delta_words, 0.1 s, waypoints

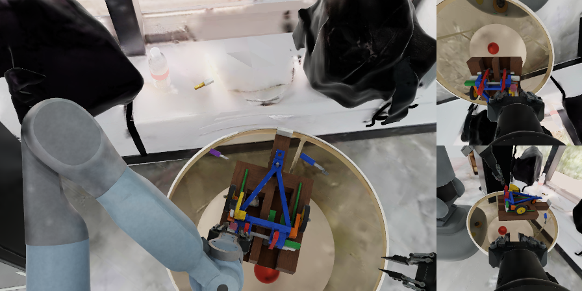R 377 1019 151, -64 70 32, 37 -9 92, 25. L 37 1036 242, 14 86 50, -96 -1 28, 27. Camera 1232, 0 92 40, 100 0 0

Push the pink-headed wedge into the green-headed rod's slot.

R right 0 tipaway 0 open 1 L tipaway 0 open 4
